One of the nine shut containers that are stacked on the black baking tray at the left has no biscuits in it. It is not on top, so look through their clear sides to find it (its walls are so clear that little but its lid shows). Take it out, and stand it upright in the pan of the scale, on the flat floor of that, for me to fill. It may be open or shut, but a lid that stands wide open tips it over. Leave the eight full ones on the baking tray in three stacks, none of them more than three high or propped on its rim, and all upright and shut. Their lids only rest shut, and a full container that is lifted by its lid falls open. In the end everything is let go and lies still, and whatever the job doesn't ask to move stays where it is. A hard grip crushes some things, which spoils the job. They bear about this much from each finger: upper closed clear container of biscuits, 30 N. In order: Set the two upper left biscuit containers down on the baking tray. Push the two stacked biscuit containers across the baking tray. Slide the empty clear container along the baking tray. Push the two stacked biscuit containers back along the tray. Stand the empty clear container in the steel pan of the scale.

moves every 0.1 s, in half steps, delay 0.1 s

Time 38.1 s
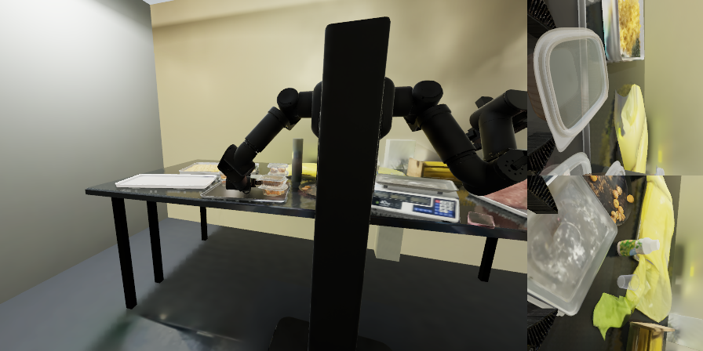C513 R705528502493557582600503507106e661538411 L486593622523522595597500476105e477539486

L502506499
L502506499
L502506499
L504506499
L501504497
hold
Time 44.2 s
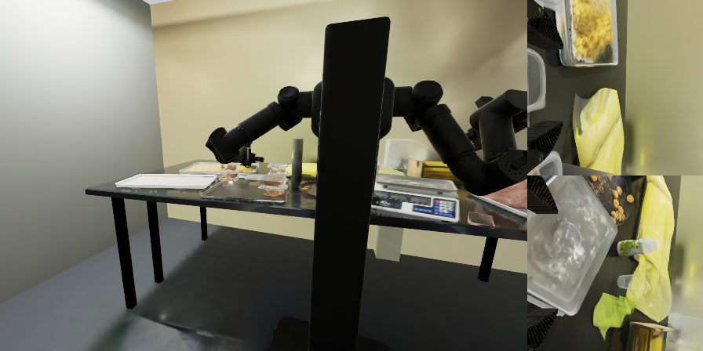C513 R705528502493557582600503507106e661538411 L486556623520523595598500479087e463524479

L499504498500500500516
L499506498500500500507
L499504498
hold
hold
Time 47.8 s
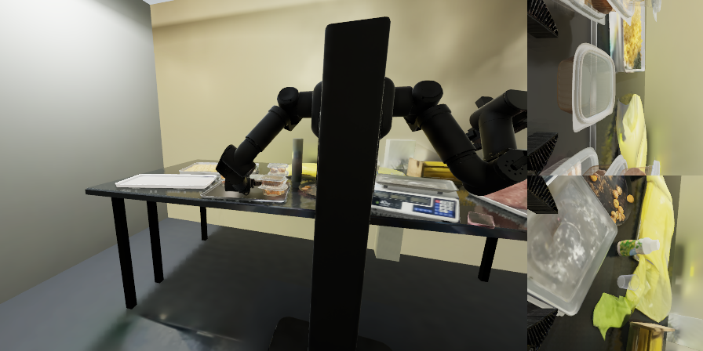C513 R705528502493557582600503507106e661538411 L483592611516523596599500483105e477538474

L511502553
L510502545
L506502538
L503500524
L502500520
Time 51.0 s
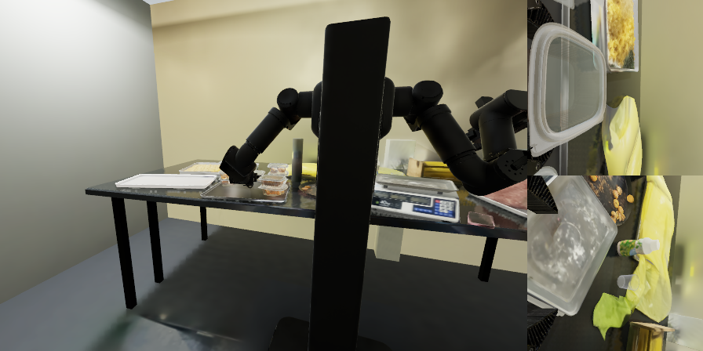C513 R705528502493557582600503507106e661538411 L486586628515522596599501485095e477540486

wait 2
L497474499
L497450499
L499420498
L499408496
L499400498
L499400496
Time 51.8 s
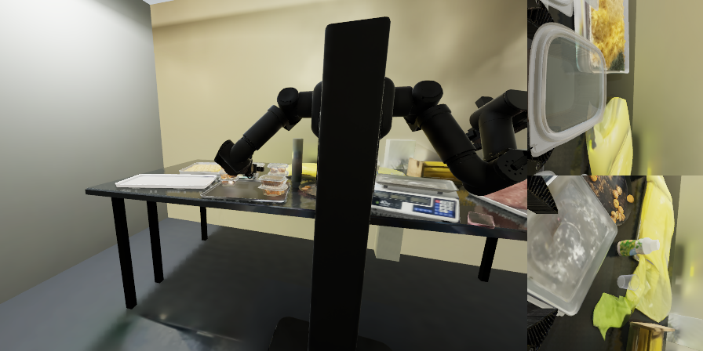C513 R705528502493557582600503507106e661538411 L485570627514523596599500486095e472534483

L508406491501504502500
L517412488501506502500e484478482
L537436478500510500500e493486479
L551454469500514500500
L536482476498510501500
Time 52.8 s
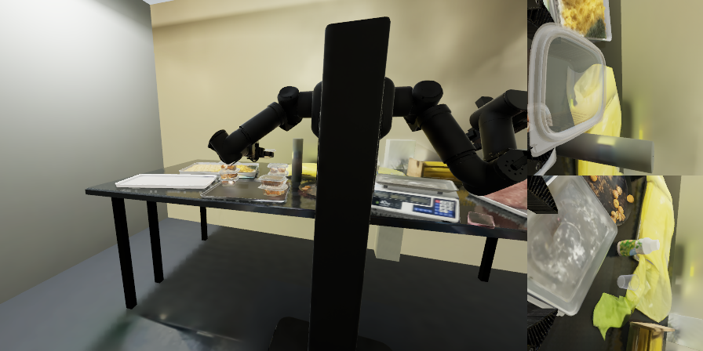C513 R705528502493557582600503507106e661538411 L503548617531523592595501468095e465525475

L559502467498516501500
L568502462498520501500
L546502475500514500500e507504489
L546502475500512500500e507506489
L557500469499516498500
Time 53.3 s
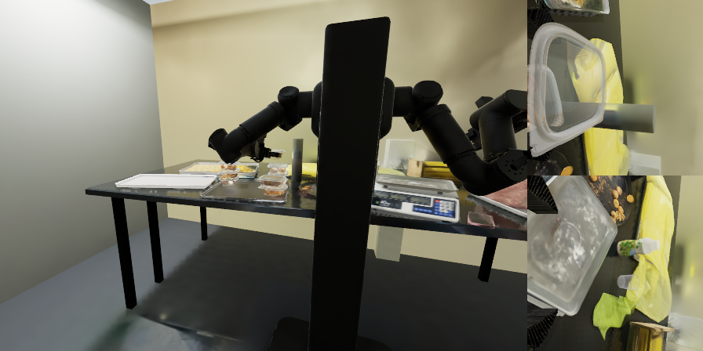C513 R705528502493557582600503507106e661538411 L515548610542524587590501456095e465524472

L569500461497520499500
L546504473498512501500
L548502472501514502500
L559502467500516500500
L570500463498518501500
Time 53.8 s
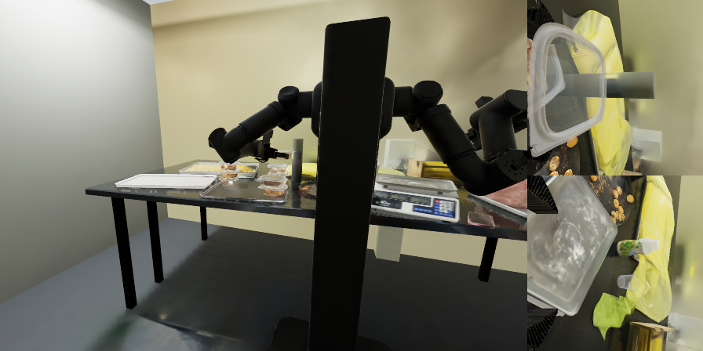C513 R705528502493557582600503507106e661538411 L529548603553524581584501445095e465523471

L550502473498514501500
L548502474500514500500e503506501
L559504468500516500500e505508503
L571500465499520498500
L549500476500514500500
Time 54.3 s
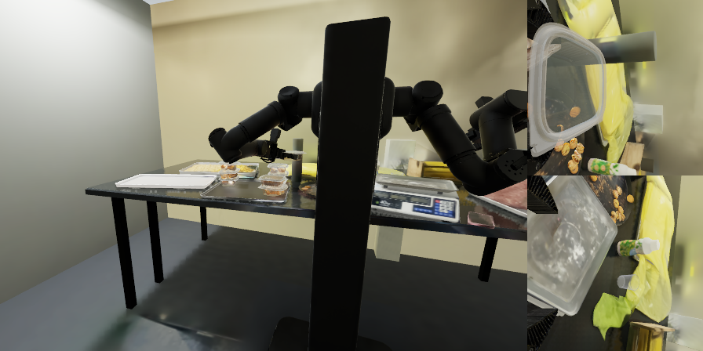C513 R705528502493557582600503507106e661538411 L543548595564525573575500434095e465523472

L547500477500512500500
L560502470500516500500
L571502467500520500500
L552500477500514500500
L550500478500514500500
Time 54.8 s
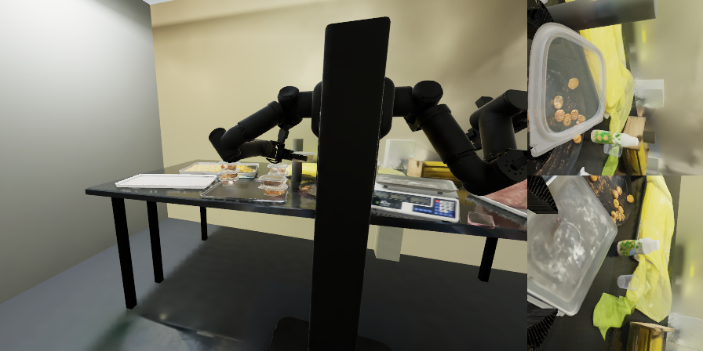C513 R705528502493557582600503507106e661538411 L556549589572526564567500425095e464523476

L560502472500516500500
L571502467500520500500e507514529
L549502476500514500500
L550500478502514499500
L562502472500518500500
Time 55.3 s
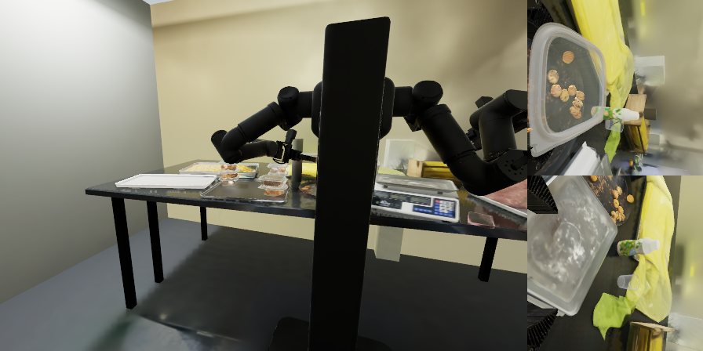C513 R705528502493557582600503507106e661538411 L570550582580526554556500417095e464525482

L571502467500520500500
L550500478500512500500
L550502478500514500500
L560502472500518500500
L570504469500520500500
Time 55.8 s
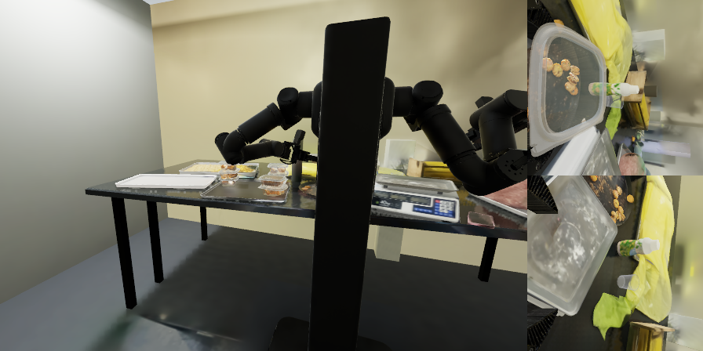C513 R705528502493557582600503507106e661538411 L584550576587526542544500410095e466528491

L548502478500512500500e520522523
L548502478500512500500e524524522
L562500472499516498500
L572500469501520497500
L548500480502514499500
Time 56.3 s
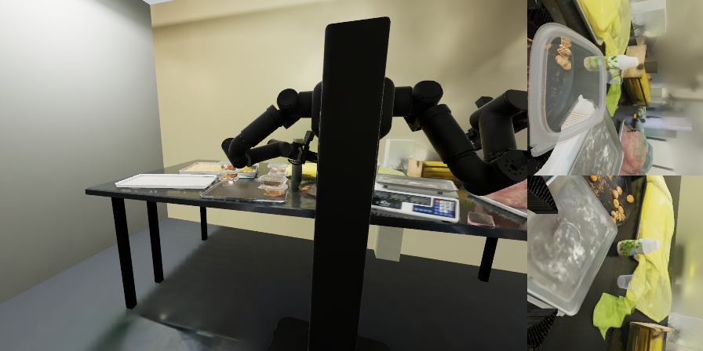C513 R705528502493557582600503507106e661538411 L598552569592527530531500405095e472534499

L548500480500512500500
L561502474500516500500
L572502469499518498500
L550500480500512500500
L550500478500512500500
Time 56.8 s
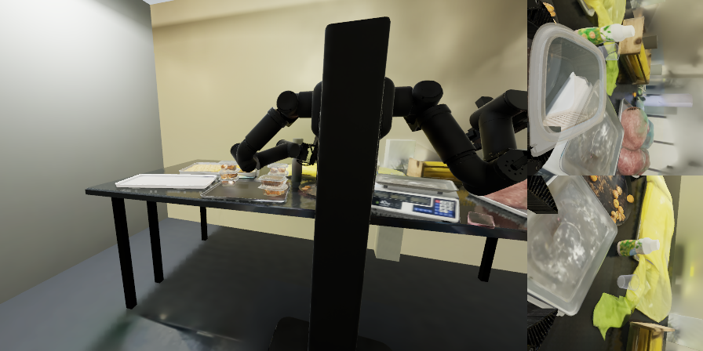C513 R705528502493557582600503507106e661538411 L612553563595527518518500402095e480539507

L561502474500514500500
L572504469500516500500
L550500480500512500500
L550500480500512500500
L562504476500514500500e556522518
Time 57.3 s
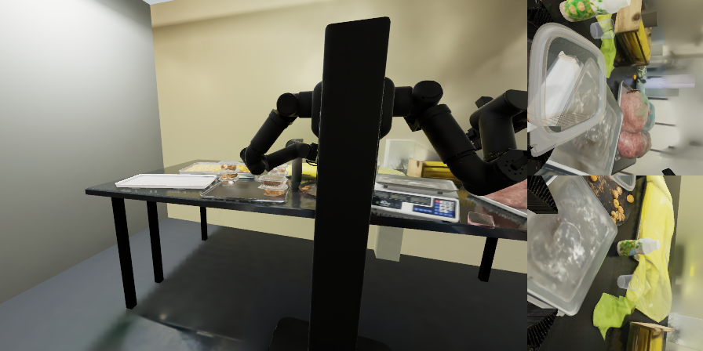C513 R705528502493557582600503507106e661538411 L625554557596528507507500400095e491544513

L572504469500516500500e565524519
L550500480500510500500
L549500482500510500500
L562506476500512500500
L572506471500514500500
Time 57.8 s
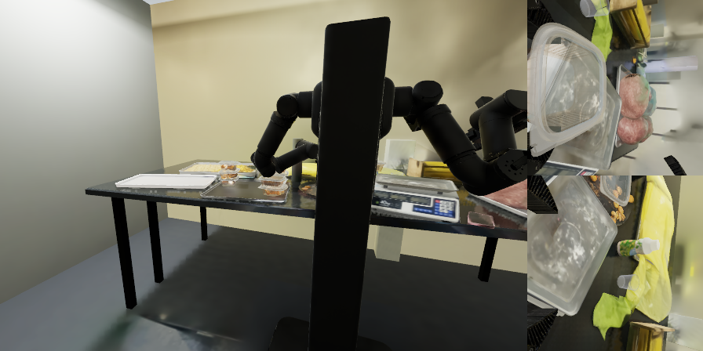C513 R705528502493557582600503507106e661538411 L639555552596528497497500400095e503547518

L550502478500510500500
L549502482500508500500
L562506478501510502500
L572504471500514500500
L550502478502510499500
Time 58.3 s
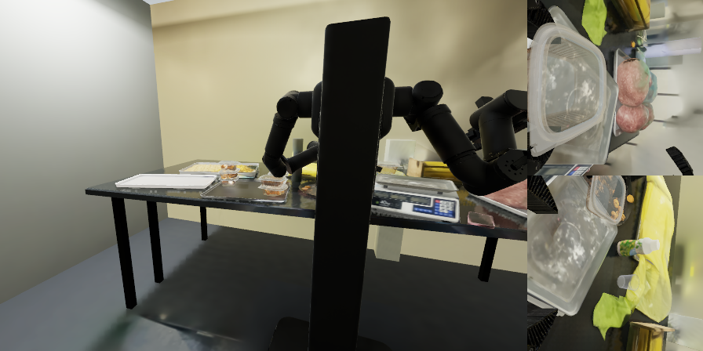C513 R705528502493557582600503507106e661538411 L654556547595529488488500401095e516549522

L548504480503510501500
L562504476501512502500
L573502472500514500500
L550502480500510500500
L545510482501508502500e537482524
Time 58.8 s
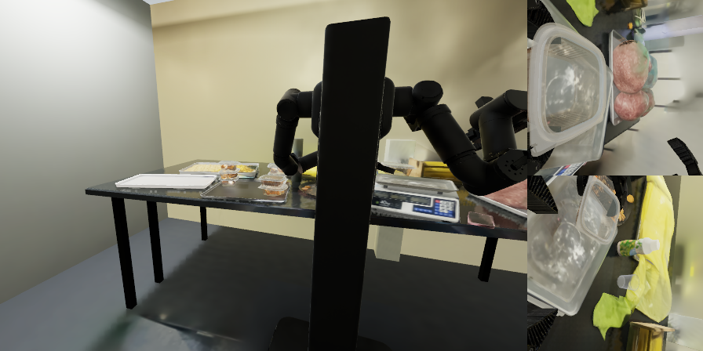C513 R705528502493557582600503507106e661538411 L668558541593529480479500402095e530547526

L549514482503508501500e540480527
L546512481503508501500
L531520486501506502500
L520526489
L514526491501504502500e509488516
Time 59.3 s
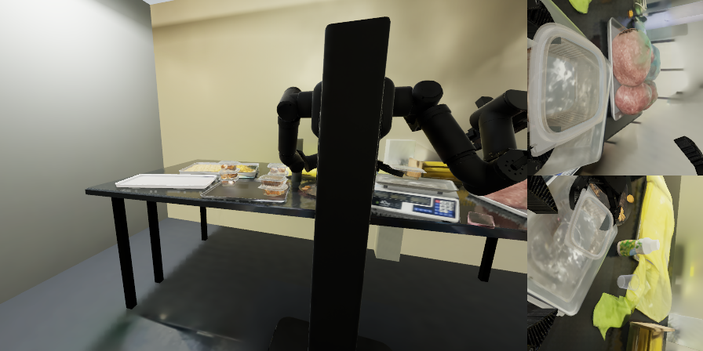C513 R705528502493557582600503507106e661538411 L678562538592531475474500404095e538544530

L512518490e507484521
L506516498
L500518500
L500516500
L501516497501502502500e500490513
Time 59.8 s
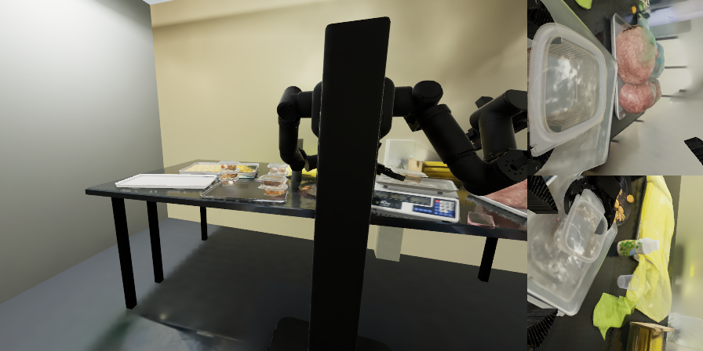C513 R705528502493557582600503507106e661538411 L679566538591531474472500404095e539542532

L501516496e500488515
L500512500
L500512500
L497510499
L497508499
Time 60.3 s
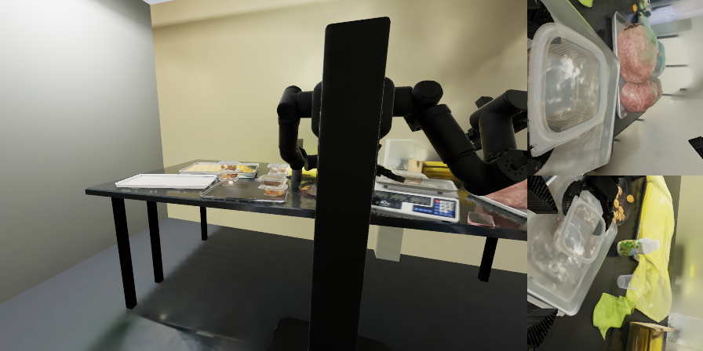C513 R705528502493557582600503507106e661538411 L680568537591531473472500404095e539541533

L499508498
L499508498
L499508498
L499506498
hold
hold
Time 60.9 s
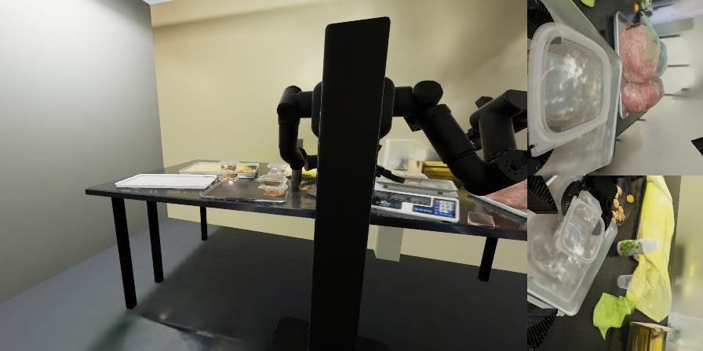C513 R705528502493557582600503507106e661538411 L680569537591532473472500404095e539541533

hold
hold
L500500500501500502514
L500498500501500502511
L502492499501500497509
L502494499499500498505
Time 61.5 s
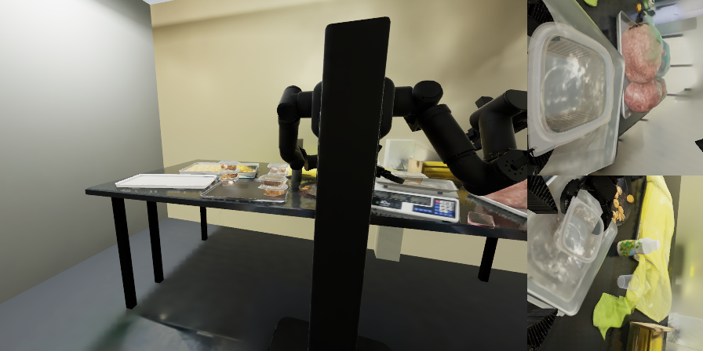C513 R705528502493557582600503507106e661538411 L679569537591533473472500404102e538541534

L477496507e474490519
L454492513e451490524
L438490524
L437484518
L433462521
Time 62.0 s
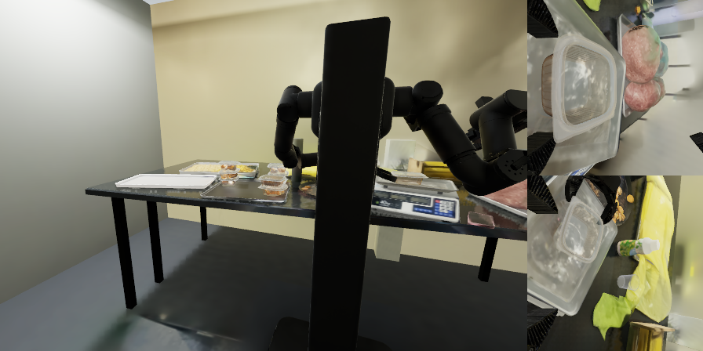C513 R705528502493557582600503507106e661538411 L672568539591533473471500404106e531540537

L433442519
L443436518
L453444517
L474468510
L491486505
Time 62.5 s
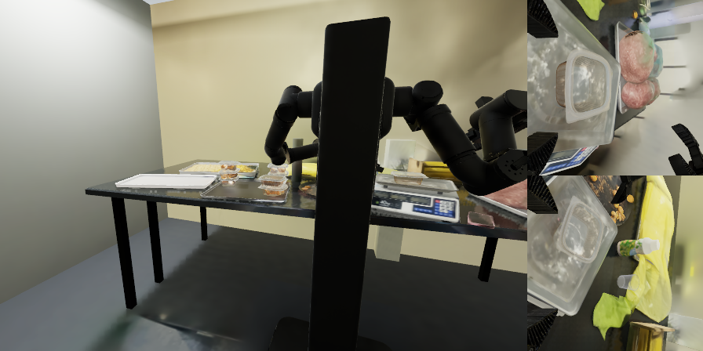C513 R705528502493557582600503507106e661538411 L656557544591533473472500404106e517536540

hold
hold
hold
hold
hold
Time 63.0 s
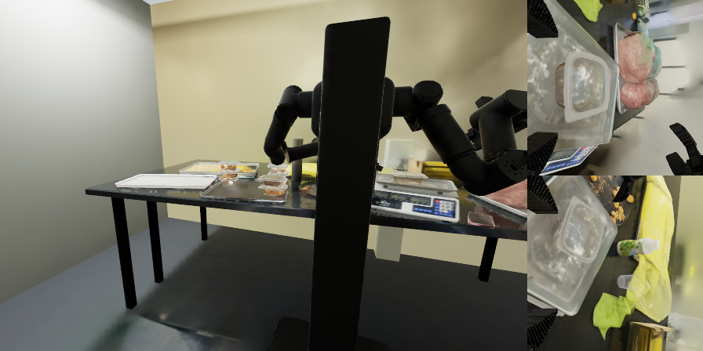C513 R705528502493557582600503507106e661538411 L656556544591533473472500404106e516536541

hold
hold
hold
hold
hold
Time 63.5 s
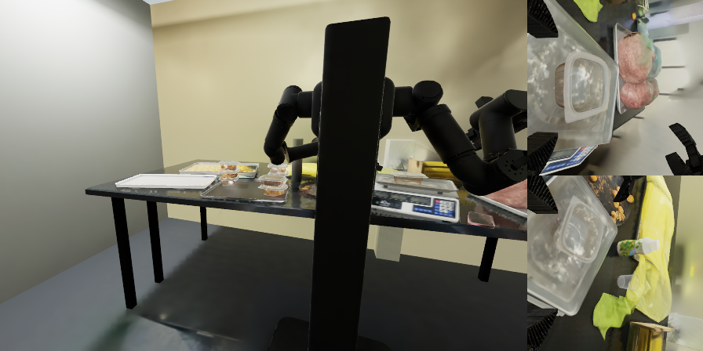C513 R705528502493557582600503507106e661538411 L656555544591532473472500404106e516536541

hold
hold
hold
hold
hold
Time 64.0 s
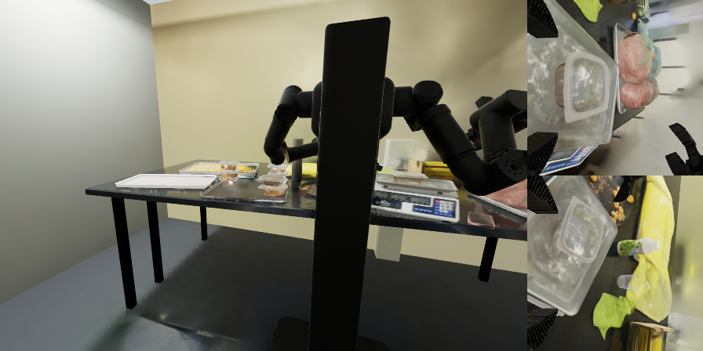C513 R705528502493557582600503507106e661538411 L656555544591532473472500404106e516536541

done
